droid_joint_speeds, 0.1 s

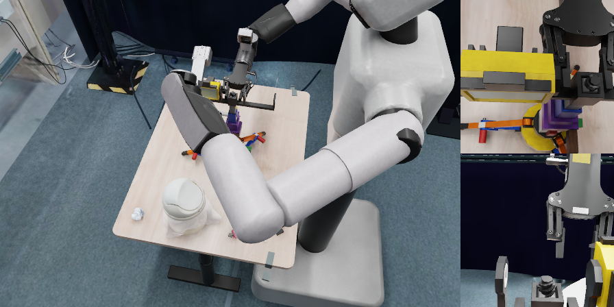R joints 50 62 -88 -85 73 -35 61, 357 -90 339, 1 100 0, 100 -1 0, 34. L joints -85 42 89 -97 -44 48 -56, 404 30 344, -7 -47 -88, -100 -2 9, 40. Camera 214 696 1121, 11 -59 -80, -98 -19 0

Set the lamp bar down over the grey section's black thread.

[0.01, 0.02, -0.01, 0.01, 0.01, 0.02, 0.01, 0.43, 0.00, 0.00, 0.00, 0.00, 0.00, 0.00, 0.00, 0.43]
